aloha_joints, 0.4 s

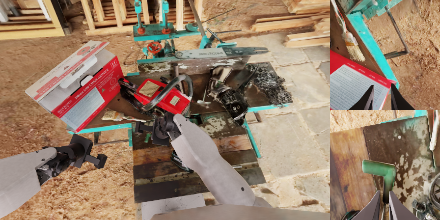R joints 0 -6 33 108 72 -47 85, 411 65 102, 14 32 -94, 97 -21 8, 11. L joints 39 85 -82 -127 -29 24 35, 390 327 154, 46 -9 -88, -76 48 -44, 21. Torso joints -38. Base. Head -8 61. Camera 168 54 788, 47 -6 -88, -13 -99 0
[0.680, 1.487, -1.423, -2.216, -0.512, 0.418, 0.605, 0.23, 0.007, -0.107, 0.571, 1.889, 1.248, -0.814, 1.491, 0.13, -0.038, 0.000, 0.000, 0.000, -0.141, 1.070]

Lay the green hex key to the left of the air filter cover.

[0.680, 1.487, -1.423, -2.216, -0.512, 0.418, 0.605, 0.25, 0.033, -0.025, 0.556, 1.758, 1.227, -0.738, 1.360, 0.00, -0.038, 0.000, 0.000, 0.000, -0.141, 1.072]
